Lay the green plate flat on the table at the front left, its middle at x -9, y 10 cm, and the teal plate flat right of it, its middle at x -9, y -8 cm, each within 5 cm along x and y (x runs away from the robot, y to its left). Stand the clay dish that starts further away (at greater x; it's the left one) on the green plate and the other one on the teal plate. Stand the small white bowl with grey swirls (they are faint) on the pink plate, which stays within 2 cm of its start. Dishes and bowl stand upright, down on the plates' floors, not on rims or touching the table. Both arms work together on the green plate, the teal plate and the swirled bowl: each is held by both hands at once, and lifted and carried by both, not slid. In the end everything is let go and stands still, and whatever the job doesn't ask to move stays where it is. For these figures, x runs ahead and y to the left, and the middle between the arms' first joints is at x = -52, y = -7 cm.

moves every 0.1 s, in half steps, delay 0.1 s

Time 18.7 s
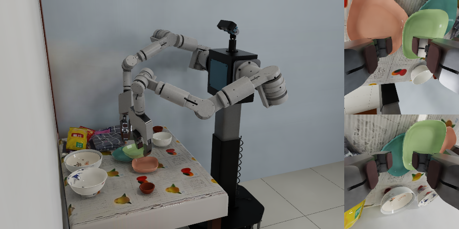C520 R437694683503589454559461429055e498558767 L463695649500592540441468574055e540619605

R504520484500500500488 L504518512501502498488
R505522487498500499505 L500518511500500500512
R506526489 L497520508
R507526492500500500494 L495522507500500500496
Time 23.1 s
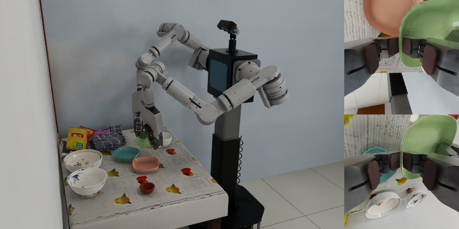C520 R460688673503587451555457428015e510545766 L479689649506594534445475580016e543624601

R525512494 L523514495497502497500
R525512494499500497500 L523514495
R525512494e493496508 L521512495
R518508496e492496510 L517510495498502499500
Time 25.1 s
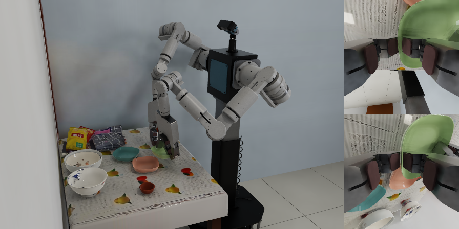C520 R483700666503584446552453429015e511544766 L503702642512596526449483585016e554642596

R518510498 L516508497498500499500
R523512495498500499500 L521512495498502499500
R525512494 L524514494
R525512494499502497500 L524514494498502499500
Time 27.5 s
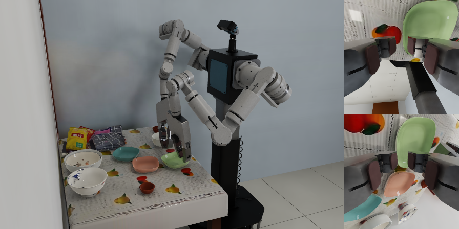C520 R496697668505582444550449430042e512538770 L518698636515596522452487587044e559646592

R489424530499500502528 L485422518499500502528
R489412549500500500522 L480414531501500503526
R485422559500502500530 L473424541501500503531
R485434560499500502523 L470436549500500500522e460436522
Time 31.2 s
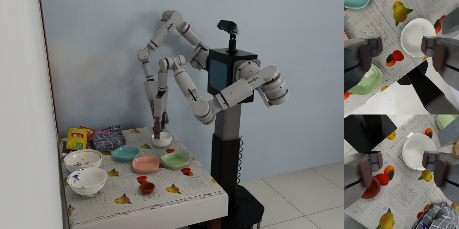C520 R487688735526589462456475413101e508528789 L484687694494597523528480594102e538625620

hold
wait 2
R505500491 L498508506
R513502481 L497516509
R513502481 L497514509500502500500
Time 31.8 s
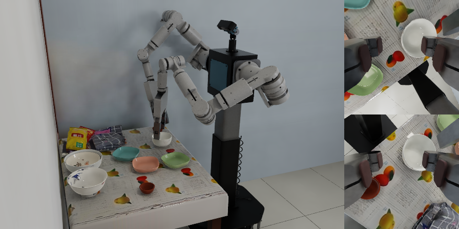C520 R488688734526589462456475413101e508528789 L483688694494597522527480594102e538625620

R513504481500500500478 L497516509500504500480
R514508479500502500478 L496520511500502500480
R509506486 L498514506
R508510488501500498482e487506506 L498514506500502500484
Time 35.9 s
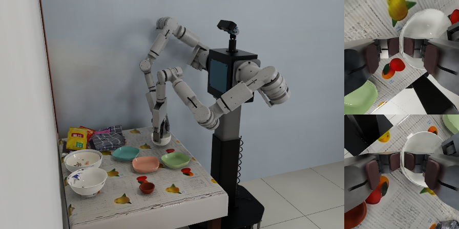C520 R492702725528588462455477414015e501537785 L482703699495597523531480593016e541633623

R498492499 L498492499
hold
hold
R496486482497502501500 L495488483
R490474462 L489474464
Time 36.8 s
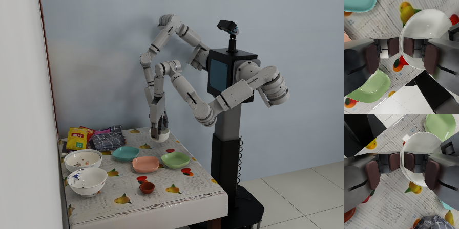C520 R490692713526587458454473416015e507533783 L479692688494597522531480593016e539626617

R487464448495502502500 L485464448
R486468455 L487468453
R491486465497502501500 L489484464
R493502472e489506502 L491502471497500501500
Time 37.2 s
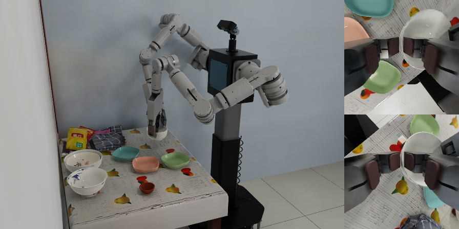C520 R487685703524586455453470417015e509532781 L476685678494597522532481593016e539621612

R494506475497502501500e484508503 L492508474
R496504469 L492506474
R495508473 L494506475
R492508474497502501500 L494508475
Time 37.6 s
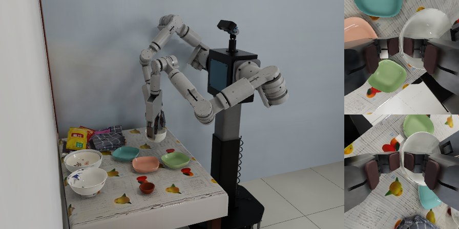C520 R485685697522586453452468418015e508533780 L475686672494598521532482593016e539621610

R492506474 L492508474
R497504484 L496504482
R497506484498500499500 L496504482
R495508477497502501500e487510500 L494506476
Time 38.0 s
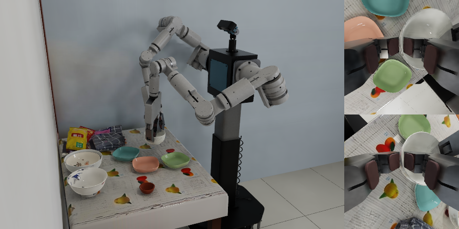C520 R484687692521585452452466419015e507535778 L473687667494598521532482593016e540621607

R494508475 L494508475
R495506473498500499500 L494508475
R492506474496502501500 L492508474497500501500
R494508475 L492508474
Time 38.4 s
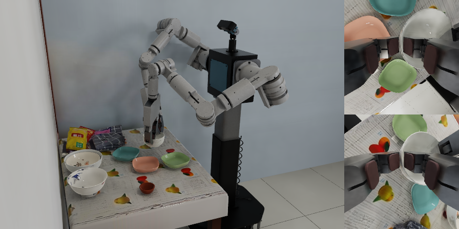C520 R482688687520584450451464420015e505538777 L472689662493598521532482593016e541621604

R494508475 L494506475
R496504482 L495504483
R497504484497500501500 L495504483e501510503
R495506477 L495506477e503512503
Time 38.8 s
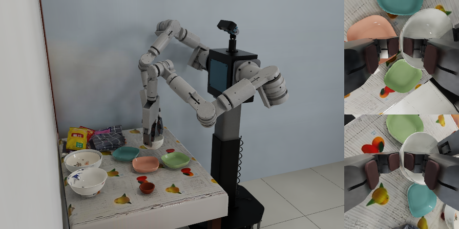C520 R481689682520584449451463421015e504540775 L471690657493598520532483593016e542622602

R494506475497502501500 L494508476
R494508475 L492508474
R494508475498502499500 L494508475
R493508472 L494508475
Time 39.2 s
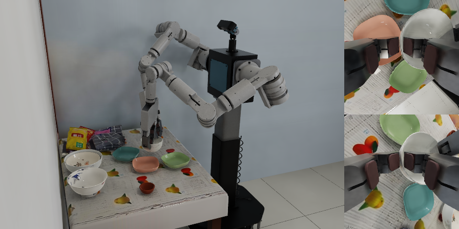C520 R480691677518583447451462422015e504543773 L469691652493598520532483593016e542623602

R492508474497502501500 L492508474
R495506483 L495504483
R497504484 L495504483497500501500e500508506
R494506476497500501500 L494506476e500510506
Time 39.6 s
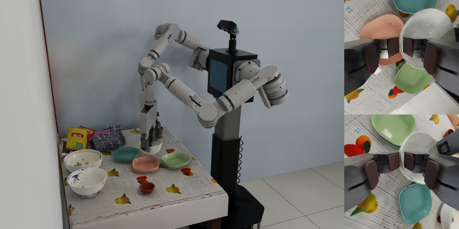C520 R478692672517582446450460423015e503546771 L468693647493598520532483593016e543623600

R494508475e491514497 L495508477
R494508475498502499500 L494506475
R495506473 L492506474
R494508475497502501500 L492508474
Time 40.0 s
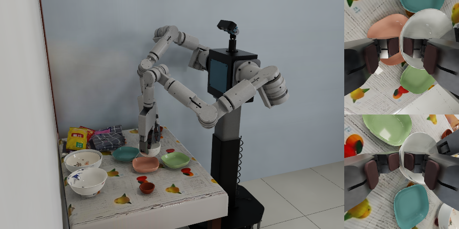C520 R477694667517582445450459424015e502549770 L467694642493598519532484593016e544624599

R494508475 L494508475
R495504483 L497504484
R495508483497502501500 L495506483e499506508
R495512479 L495512479e500508506
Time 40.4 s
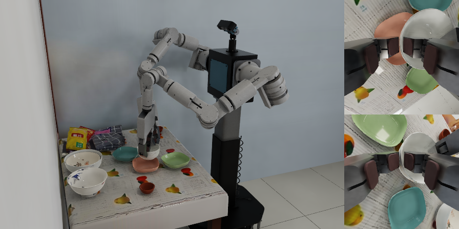C520 R476695662515581443449457425015e501552767 L465695637492598519532484593016e544624597

R495514477 L495514479
R494514475497500501500 L494514476
R494514476 L494514476498500499500
R495514477 L495514477
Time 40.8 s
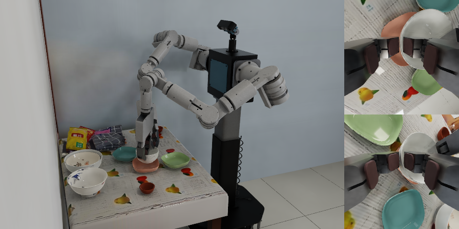C520 R475698657515580442449456426015e501556765 L464698632493598519532484593016e545624597

R494512475497502501500 L494512476
R497508486 L497508484
R499512491 L500512489e502512505
R498518489 L498518489e502516505
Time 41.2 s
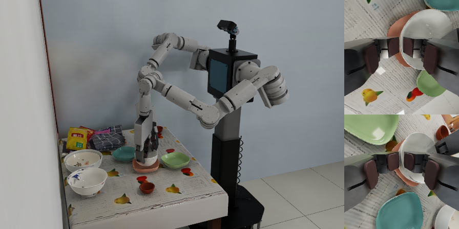C520 R474700653514579441448455427015e500559763 L463701628492598518532485593016e545624596

R499520491 L498520495
R501518496 L499518497
R501514498 L500512500
R500510500 L502510501
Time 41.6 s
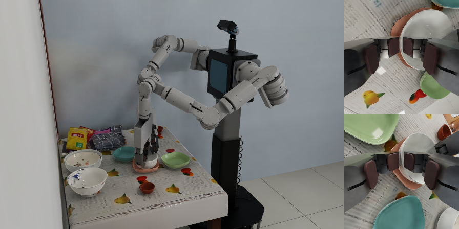C520 R474703651514579441448455427015e500562762 L463704627493598518532485594016e546626597

R499504502500500500509 L501504498500502500508
R501498504500500500509 L499500496500502500508
R501490503500500500508 L497492497500500500508
R500486500500500500506 L499486497499500502509
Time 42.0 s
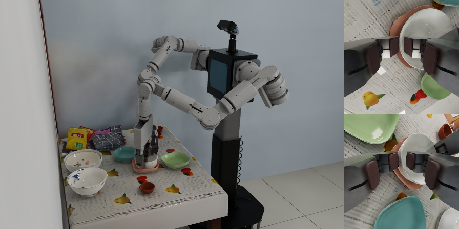C520 R474704651514579440448455428023e499563762 L463705627493598518533485593020e546627597

R499476502499500502508 L499474497499500502507e495494507
R501466504500500500511 L499468497500498500509e490484509
R503444520500500500522 L490446488500498500523
R503426533500500500525 L482426479500500500524
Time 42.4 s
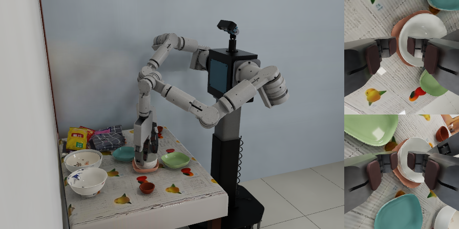C520 R474698653513579441448455427041e501558764 L462699626492598518533485593043e544623598

R491428548500500500529 L469426491500500500528
R477438558499500502522 L461438507500500500524
R476452549497502501529 L467452516500500500530
R476462538498502499523 L470460519499500502523
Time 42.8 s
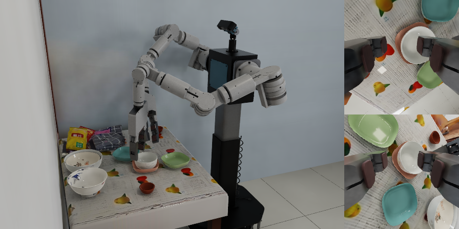C520 R472684663513579440448454428086e503546771 L457685625493598518533485593087e540609601

R486478521500500500507 L483478513500500500507
R494494504 L496494505
L500498500
hold
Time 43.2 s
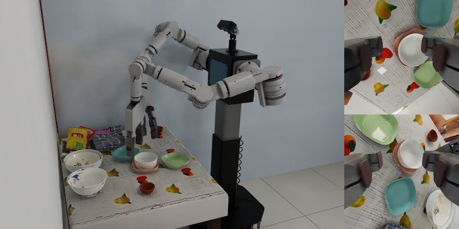C520 R470681667513579440448454428101e502542775 L454681627493598519533485593101e538601605

hold
hold
hold
hold
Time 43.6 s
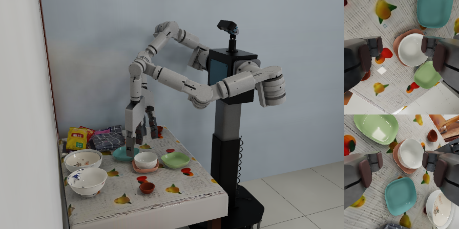C520 R470681667513579440448454428101e502543775 L454681627493598519533485593102e538601605

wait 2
R464524534507496509500e500506494
R387574614521486531500e502518484
R332594673531478545500e501526479
R364566647528484535500e500522483
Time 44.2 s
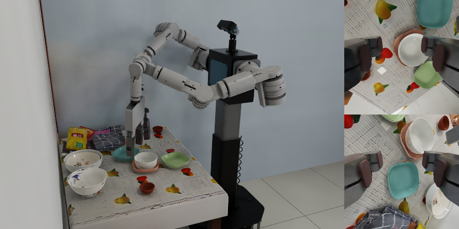C520 R454690683505586449461454420101e502544773 L454681627493598519533485593101e538601605

R440526568512494515500e500508494
R490504511
hold
hold
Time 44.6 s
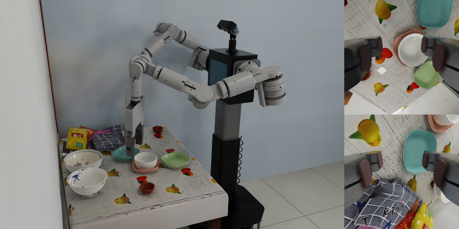C520 R441696697497590457470458414101e502547772 L454681627493598519533485593101e537602605

hold
L476520525501494504500e499518508
L425564590505484515500e496552524
L402592643510480519500e497572539
L429572627512488515500e498556535
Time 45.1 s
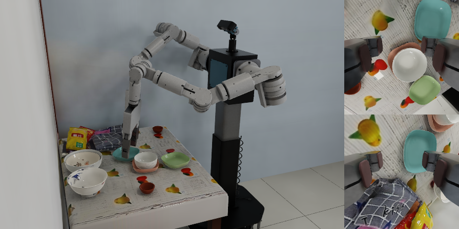C520 R441696697497590457471458414101e502547772 L445687635486597519527485595101e537606607

L477532558504496506500e501526515
L499508510
hold
hold
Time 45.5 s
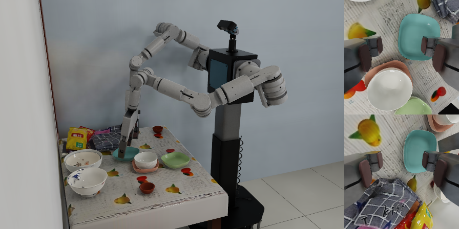C520 R441696697497590457471458414101e502547771 L436696653479595524523481596101e537613612

hold
R501510492 L489504496
R500518483 L479508494502502501500
R500514487503502499500 L486506497
R500514489503502499479 L487508495500502500480
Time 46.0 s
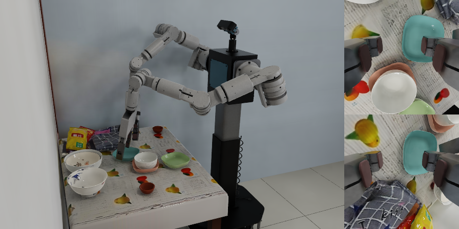C520 R441698694497590457470458414101e502549770 L434698650479595523523482596101e536611613

R500518483500500500479 L482514498499502502480
R502522484500500500478 L483516500499502502477
R501522485501500498482 L489522502500502500482
R500520487501500498487 L492526504500500500491
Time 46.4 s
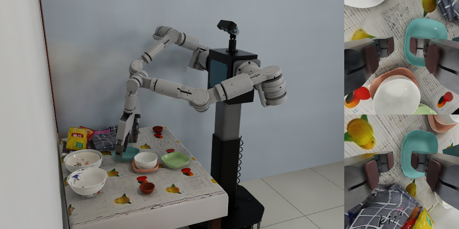C520 R441702691498590457470458414054e501552768 L431701650478595524525482595053e535609616

R496518488500502500484 L494524506499502502483
R500512494 L499516504
R501510496 L500516506502502501505
R498514493 L499524508e501508496
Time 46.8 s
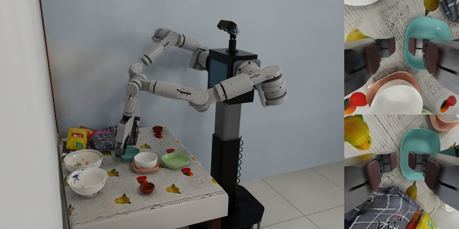C520 R441705689498590457469459414037e501556766 L430705651478595524526482595041e535609618

R500514494 L502522507
R500516494501500498494 L504520506498502499496
R496522492 L504522508
R496514494 L502514507500500500505
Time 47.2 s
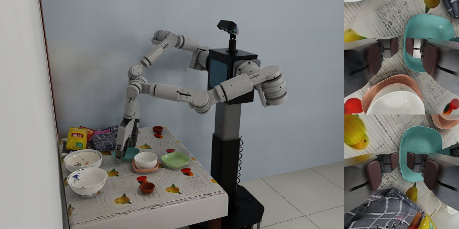C520 R440708688498590457469459414029e499559765 L430709653478594525527482594030e535611617

R501512496 L502510505
R499514496500500500496 L502514505500500500494
R499514496500500500494 L502516505500500500495
R498512495 L502512505500500500505
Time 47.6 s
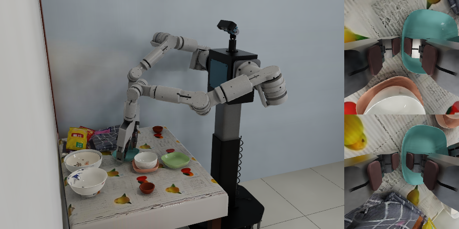C520 R441711687499590457469459414025e498562764 L430712655478594525527482594024e536613618

R499508496500500500496 L501508503500500500496
R499506497 L501506503500500500495
L501504503500500500496
R500500500500500500496 L500502500500500500495
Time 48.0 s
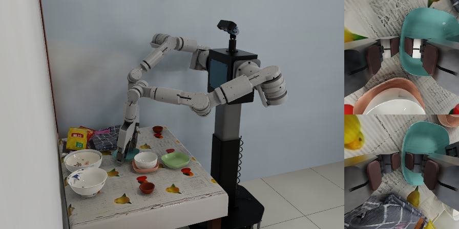C520 R440713686499590457469459414021e498563764 L431714655478594524527482595018e536615618

R500500500500500500495 L500500500500500500509
R500500500500500500505
hold
hold
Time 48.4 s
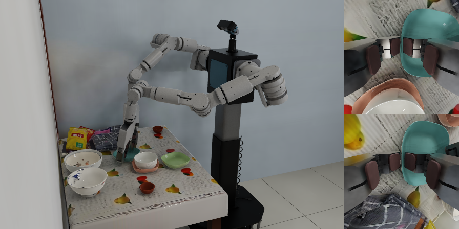C520 R440713686499591458469459414014e498563764 L430714655478594524527482595016e536615618

hold
hold
R499500496 L501500503
R498500493 L502500507
R498494493 L503496510
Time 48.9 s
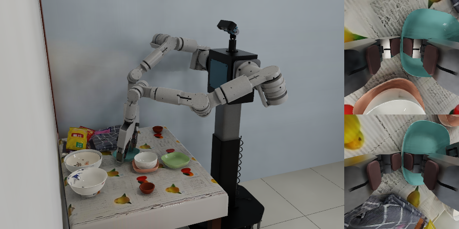C520 R440713686499591458469459414015e498564764 L430714655477594524527482595016e536615617

R498488493 L504490508e500494489
R498470495 L501470504e498482487
R499454497 L499452497
R497470497 L498468499
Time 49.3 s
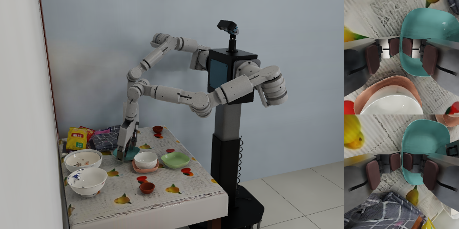C520 R440710686499591458469460414015e499563764 L431710655478595524527483595016e536614616

R499490497 L499492502
hold
hold
hold
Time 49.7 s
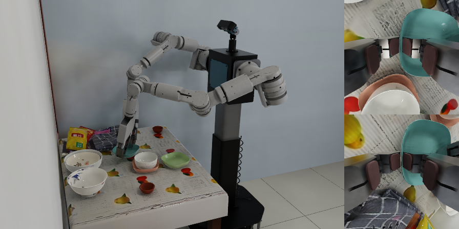C520 R440707686499591458469460414015e500560764 L430707655477594524527483595016e536613615

hold
R518484509 L519484511
R538470518 L539470520
R551462525503502499500 L546462527499504502500
R556456527 L553462525
R551460525502502501500 L549464524
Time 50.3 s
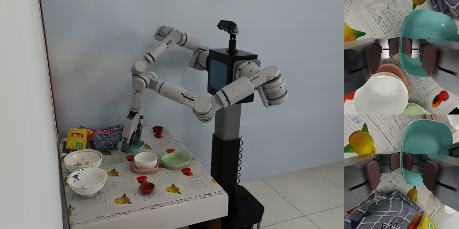C520 R448701690499591459467461414015e506551765 L438701660477594524527483595016e538618609

R545462523 L544466524500504500500
R536482517e517464519 L534486517
R525502513503502499500e503480516 L525504513
R526508511 L523512513
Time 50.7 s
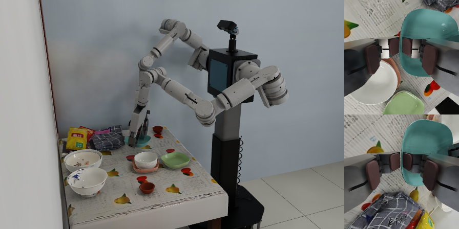C520 R458696694498592460467462414015e513541767 L447696664478595524529483594016e540621606

R524508511 L524510511
R524508511 L525510513e509530503
R524508511 L523510513500502500500e509532505
R521508512 L523510513
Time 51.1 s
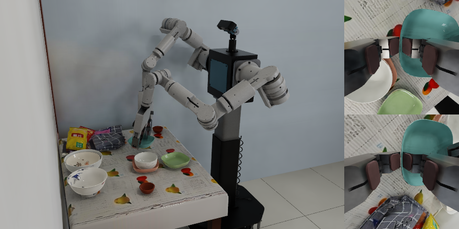C520 R463698696498592461466463414015e514539768 L452698666478595523529484594016e542626605

R523508513502502501500 L523510513
R524508511 L523510513
R524508511e496490511 L523510513500502500500
R524508511e493490514 L523510513
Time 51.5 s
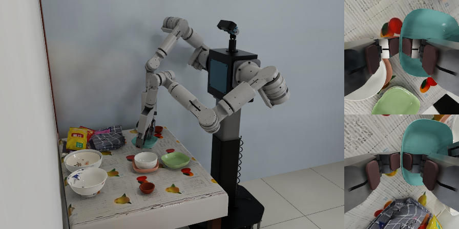C520 R468700699498592461465463414015e516537768 L457700669478595524530483594016e544631605

R524508509501502498500 L523510513
R524510511 L523512513500502500500
R522508510 L523510513
R524508511 L523510513e509526510
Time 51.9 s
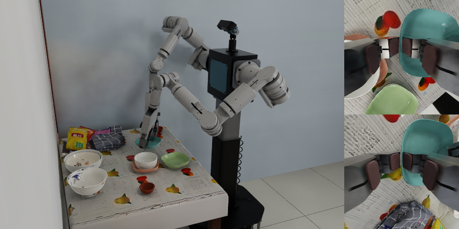C520 R473702701498592462464464414015e517536770 L462702671478595524530483594016e546635604

R523508513 L523510513e510528514
R523508513503500499500 L527510514500502500500
R524508511 L525510513
R522508510e497492509 L523510513
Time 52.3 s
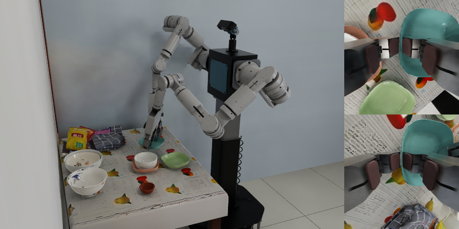C520 R478704703498593463464465414015e518534770 L467704674478595524531484594016e548639605

R524508511500502500500e494492511 L523510513
R524508511 L523510513
R524508511 L523510513498502499500e508526518
R524508511503502499500 L523510513e510528520
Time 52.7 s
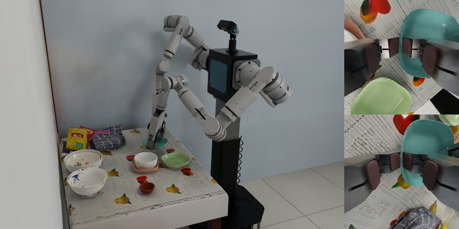C520 R483706706498593463463465414015e518533771 L471706676478595523531484594016e550643606

R524510511 L524510517
R522510510e496496505 L525510513
R523510513e493496508 L525510513
R526508511 L523510513
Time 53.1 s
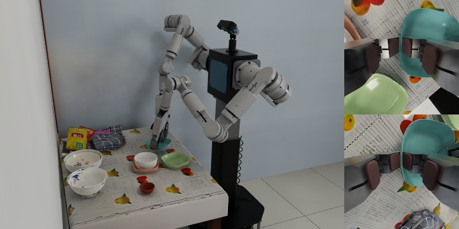C520 R488708708498593464463466414015e519532771 L476707678479595523532485594016e552647608

R524508511 L523510513500502500500e515528518
R522512510 L521514512e516530521
R518514509503502499500 L521516514
R511516506 L513516507
